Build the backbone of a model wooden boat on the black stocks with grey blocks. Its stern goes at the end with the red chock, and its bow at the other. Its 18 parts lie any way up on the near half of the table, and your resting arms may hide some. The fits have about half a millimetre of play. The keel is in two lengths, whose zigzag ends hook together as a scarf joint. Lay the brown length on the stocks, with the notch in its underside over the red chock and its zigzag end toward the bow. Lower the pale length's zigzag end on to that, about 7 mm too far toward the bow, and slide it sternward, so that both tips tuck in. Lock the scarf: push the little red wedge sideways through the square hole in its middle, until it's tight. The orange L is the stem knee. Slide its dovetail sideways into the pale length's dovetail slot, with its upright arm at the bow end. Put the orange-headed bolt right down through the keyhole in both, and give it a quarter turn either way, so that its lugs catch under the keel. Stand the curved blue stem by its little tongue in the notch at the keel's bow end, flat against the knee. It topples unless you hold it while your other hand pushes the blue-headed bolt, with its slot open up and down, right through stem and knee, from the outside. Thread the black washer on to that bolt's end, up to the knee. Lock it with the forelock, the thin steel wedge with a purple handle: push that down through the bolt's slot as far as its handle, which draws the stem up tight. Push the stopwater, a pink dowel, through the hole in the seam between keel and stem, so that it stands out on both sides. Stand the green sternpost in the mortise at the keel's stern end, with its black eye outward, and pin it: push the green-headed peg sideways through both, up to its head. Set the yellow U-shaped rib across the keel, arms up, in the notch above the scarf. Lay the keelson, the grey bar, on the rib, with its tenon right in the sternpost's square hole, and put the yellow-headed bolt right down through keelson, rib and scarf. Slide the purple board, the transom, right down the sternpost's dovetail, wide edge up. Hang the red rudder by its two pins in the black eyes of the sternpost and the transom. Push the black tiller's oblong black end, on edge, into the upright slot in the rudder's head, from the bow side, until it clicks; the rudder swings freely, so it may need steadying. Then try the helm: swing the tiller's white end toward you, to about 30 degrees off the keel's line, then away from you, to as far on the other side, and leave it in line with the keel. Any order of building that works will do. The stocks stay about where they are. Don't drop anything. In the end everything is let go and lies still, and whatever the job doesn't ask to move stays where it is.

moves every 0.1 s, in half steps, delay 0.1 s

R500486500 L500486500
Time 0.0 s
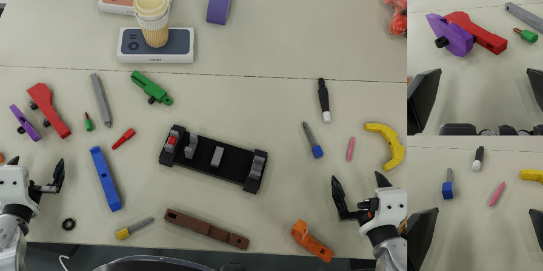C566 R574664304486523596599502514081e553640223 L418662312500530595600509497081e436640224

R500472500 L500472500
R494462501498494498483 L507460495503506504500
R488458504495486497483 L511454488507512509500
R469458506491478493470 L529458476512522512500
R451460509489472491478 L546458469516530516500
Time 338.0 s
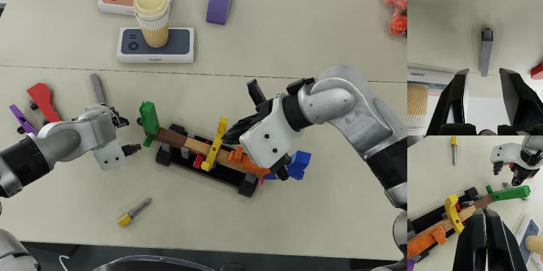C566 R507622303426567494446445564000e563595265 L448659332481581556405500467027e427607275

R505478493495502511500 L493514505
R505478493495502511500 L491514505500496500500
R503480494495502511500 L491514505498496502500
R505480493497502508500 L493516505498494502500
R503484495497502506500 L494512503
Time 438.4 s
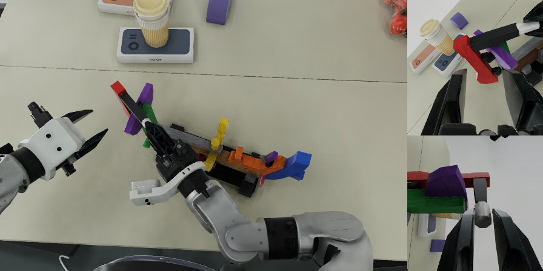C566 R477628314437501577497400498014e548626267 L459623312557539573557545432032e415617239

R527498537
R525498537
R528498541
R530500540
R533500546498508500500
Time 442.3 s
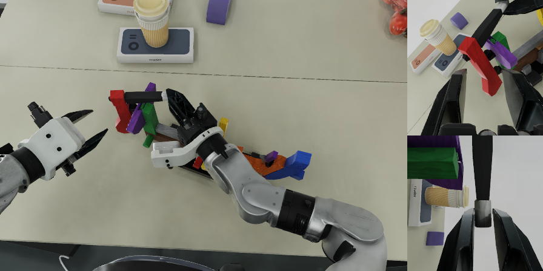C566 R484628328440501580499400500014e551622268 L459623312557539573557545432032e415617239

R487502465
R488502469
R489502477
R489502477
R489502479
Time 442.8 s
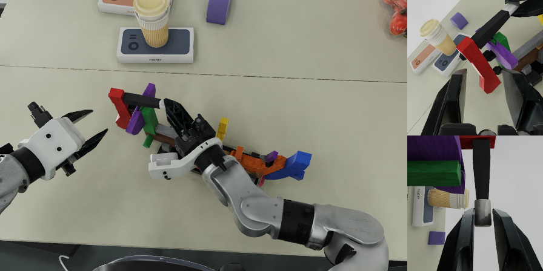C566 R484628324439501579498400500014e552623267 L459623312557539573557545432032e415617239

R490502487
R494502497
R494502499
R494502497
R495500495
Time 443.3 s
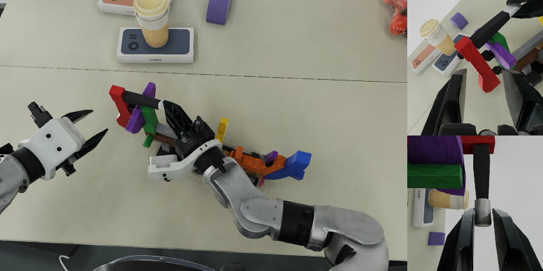C566 R484628324439501579498400499014e552623267 L459623312557539573557545432032e415617239

R495500493
R493500493
R493502493
R493502493
R495502495
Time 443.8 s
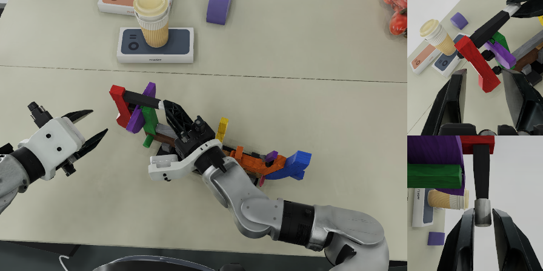C566 R483628323438500579498400499014e552623267 L459623312557539573557545432032e415617239

R495502497
R497502496
hold
hold
hold
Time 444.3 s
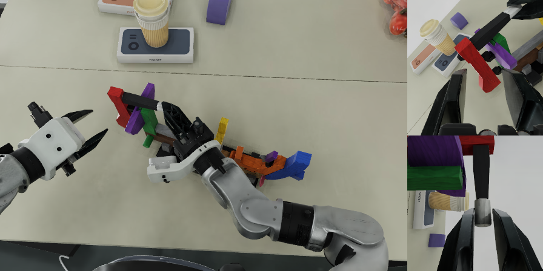C566 R483628323438500578498400499014e551624267 L459623312557539573557545432032e415617239

hold
R500500500500502500508
hold
R500500502500506500500
hold
R502500502500508500500
R502500502500508500500
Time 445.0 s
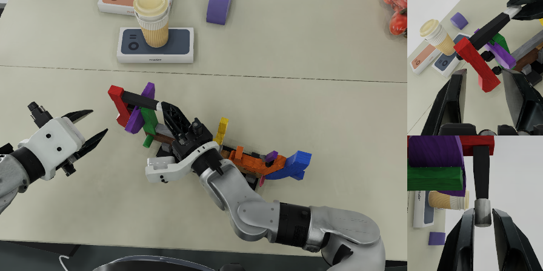C566 R483628323440500580498400499014e550624267 L459623312557539573557545432032e415617239

R502500502500508500500
R500500500500506500500
hold
R502500500500504500500
hold
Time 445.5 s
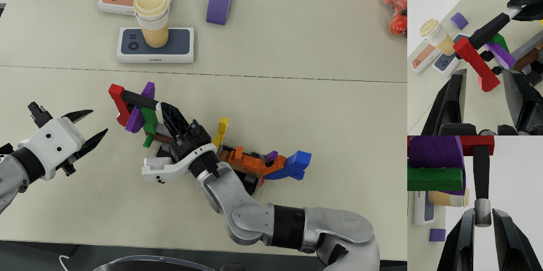C566 R483628323443500582498400499014e549625267 L459623312557539573557545432032e415617239

hold
hold
hold
R498500500500500500514 L501506494506500499500
R498500500500500500510 L503512490510500497500
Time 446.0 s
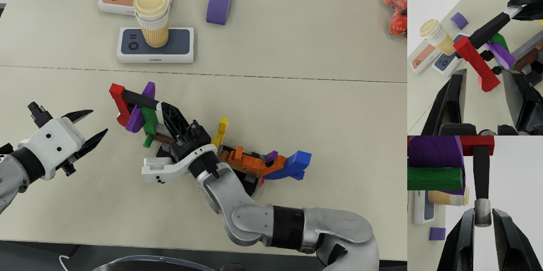C566 R483628323443500582498400499018e549625267 L459624312557538573558545432032e416619236

R500500500500500500505 L509528477519502493500
L514538468523502491500
L518552457529502490500
L524554452531504492500
L523542462524506495500
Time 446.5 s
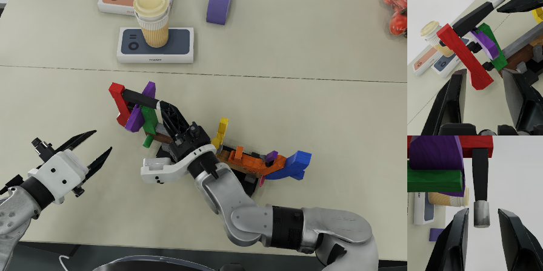C566 R482628322443500582498400499024e549625267 L460633305557523579563550440032e422626225

R509502489 L525540464520506495500
R515502478 L523544464517506494500
R521502465498500500500 L518544467515504492500
R521500461496498501500 L519534473511504494500
R529504462487498506500 L515522480507504495500
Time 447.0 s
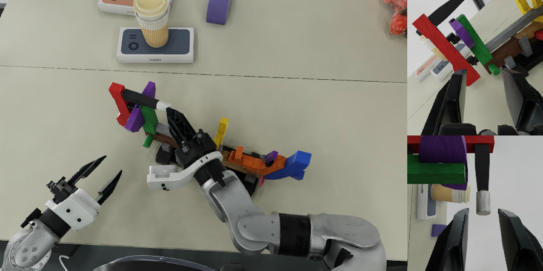C566 R486629318444501583498400500024e553625263 L463642300559511580563555446032e430631217

R534506465479496511500 L514516484503502495500
R545514463470496520500 L511508490
R553518460465496525500 L509502493
R556514452466498529505 L507498495
R553504448470498532505 L509498495
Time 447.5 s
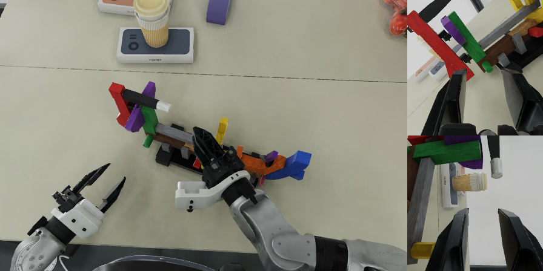C566 R499634310444513582509403521026e563624252 L463645298559510580563556446032e431632216

R535496459480498527500 L508498497
R534496457481500527500 L508498497
R540498452480502531500e528472423 L506498497
R540504454481504527500e524470428 L506498497
R536496457486504530500 L504496497
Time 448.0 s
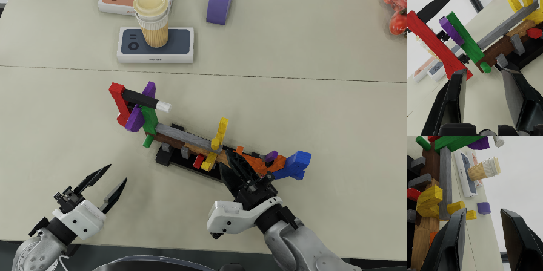C566 R510636300445516582528411536028e572617237 L464645298560509580564555446032e431632216

R542498454486506532500
R540508456484506528500
R541506460486508532500
R549512457485512536500
R545516461486512530500
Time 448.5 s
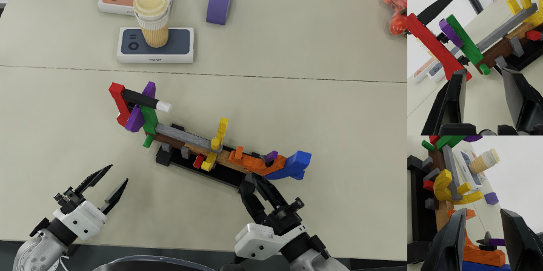C566 R520638290447513584545421541028e575607227 L464644298560509580564555446032e431632216

R542514468488514530500
R542516470488514530500
R544524468483514527500
R539520472485514524500
R535516479487512522500
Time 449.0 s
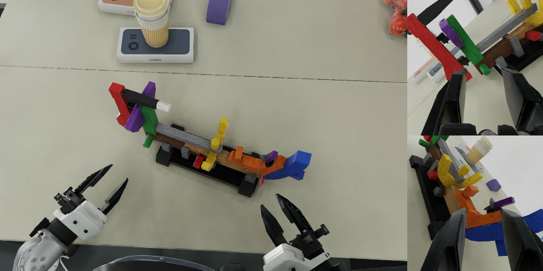C566 R528640284452508587562433541028e575601224 L464644298560509580564555446032e431632216

R532514481489512520500
R526514486490510514500
R520516487489510512500
R518518487491508509500
R520518487489508510500
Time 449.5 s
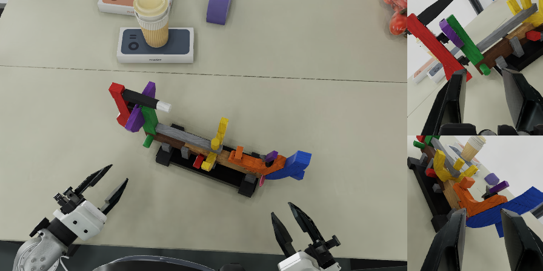C566 R532641282455506589570440539028e574601223 L464644298560509580564555446032e431632216

R518518487491508509500
R516516488491508507500
R514516488491508507500
R511514490491506505500
R509514493492504503500
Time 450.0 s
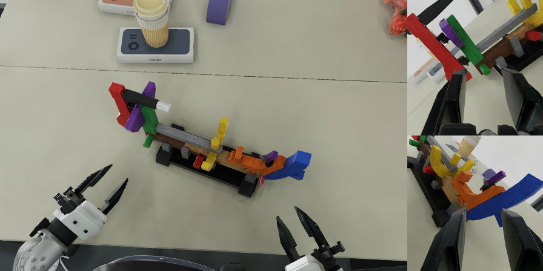C566 R534642281457506590573444538028e574602222 L464644298560509580564555446032e431632216

R507512493492504503500
R505512493492504503500
R505510493492504503500
R505510493494504501500
R503508495
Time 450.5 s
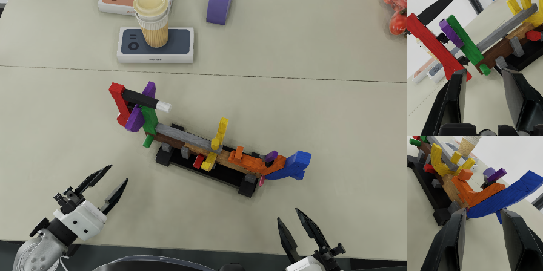C566 R534643280458507590574445539028e574602222 L464644298560509580564555446032e431632216

R504504497
R502504500
hold
hold
hold
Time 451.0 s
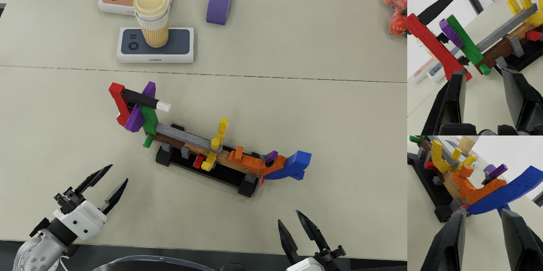C566 R534644280459508591574445538028e574602222 L464644298560509580564555446032e431632216

hold
R496498503502496498500
R495498505505494493500
R484492516510490486486
R475488526514488482486
R455480539519482477484
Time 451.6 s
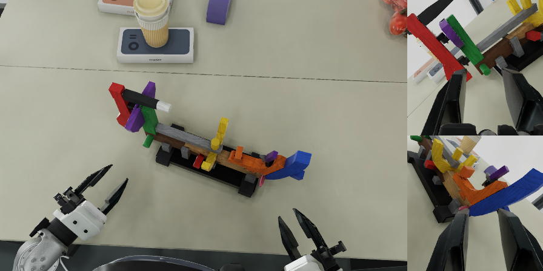C566 R533643282456507589570440539016e574603223 L464644298560509580564555446032e431632216

R444476548520480473491
R459482536515486480500
R459484536515486478494
R451482541517484477494
R451476543519484477500
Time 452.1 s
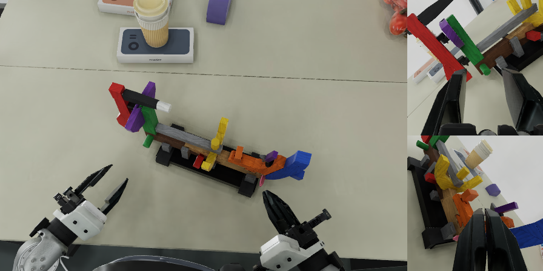C566 R522639291446504584555426539000e574609226 L464644298560509580564555446032e431632216

R451478543517486475500
R448478548517486475500
R450476547517486477500
R452482547517486475500
R448482548519484473500
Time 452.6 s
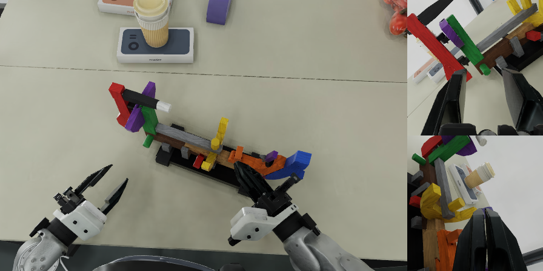C566 R511635301437504578539416536000e572617235 L464644298560509580564555446032e431632216

R452482547519486477500
R454484549519488475500
R453482551519488475500
R456480548519488477500
R463486541515490480500
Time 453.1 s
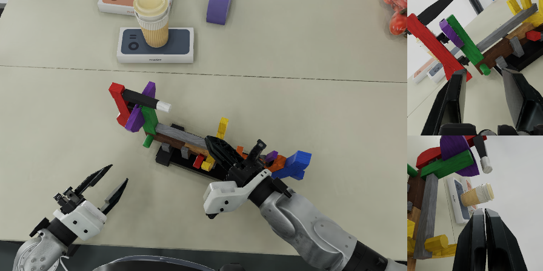C566 R499631311429506570521407529000e567623247 L464644298560509580564555446032e431632216

R471486536514492482500
R472482532514494486500
R480484527512496488500e481506527
R483484523513496490500
R487480522513496492500
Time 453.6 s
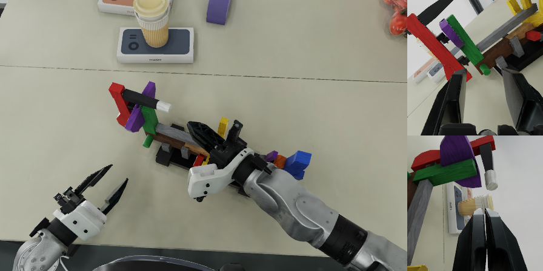C566 R492632316425510566510404527000e563623255 L464644298560509580564555446032e431632216

R489476522513498494500
R486478518512498496500
R488480516512498496500
R490480516511498494500
R490480514511498494500
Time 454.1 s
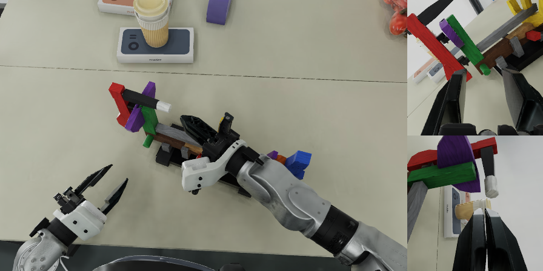C566 R490631319424511564506403523000e561624258 L464644298560509580564555446032e431632216

R491480511510498497500
R497480508508498499500
R499480508508500501500
R499478508508500501500
R501478508508500501500
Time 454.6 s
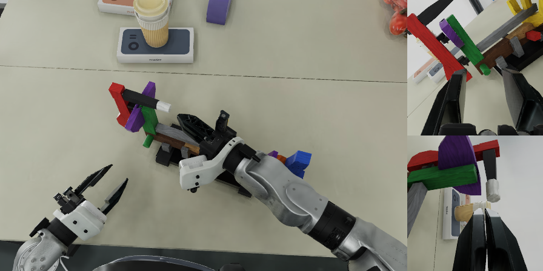C566 R489631319424511563504403523000e560623259 L464644298560509580564555446032e431632216

R501478508508500501500
R501480506506500501500
R501486506
R501492504
hold
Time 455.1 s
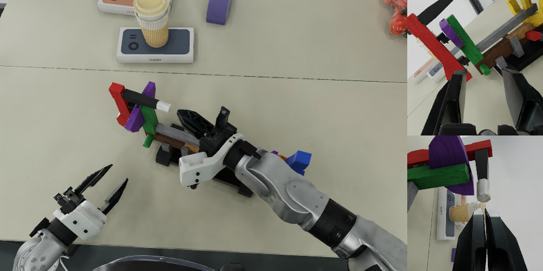C566 R489629320423509564505402520000e560623259 L464644298560509580564555446032e431632216

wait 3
R496500501
R492500501
R490500503
R492502503
R492504503
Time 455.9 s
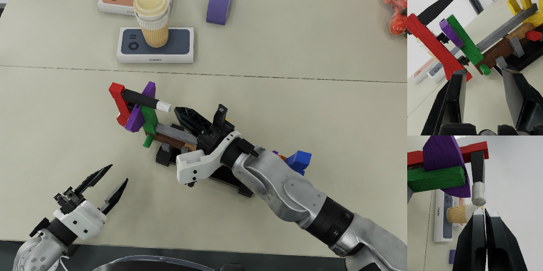C566 R488627321423508564505402519000e559623260 L464644298560509580564555446032e431632216

R490506501
R490506501
R490506501
R492506503
R492506501
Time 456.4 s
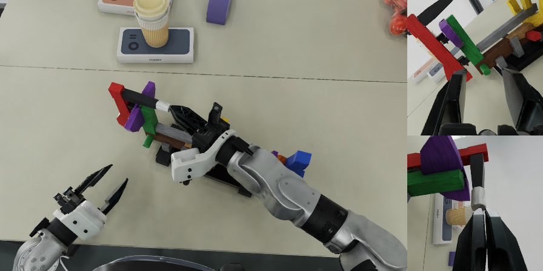C566 R486627322424508564505402519000e557624261 L464644298560509580564555446032e431632216

R494506499
R494506497
R493506495
R493506495
R493506495
R495506495
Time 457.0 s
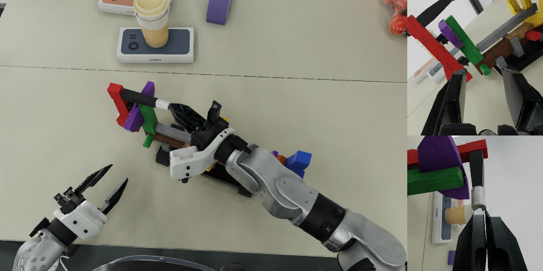C566 R486628322424509565505402519000e557624262 L464644298560509580564555446032e431632216

R495504497
R497502496
hold
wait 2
L499500504497502496500
L497498506493504495500
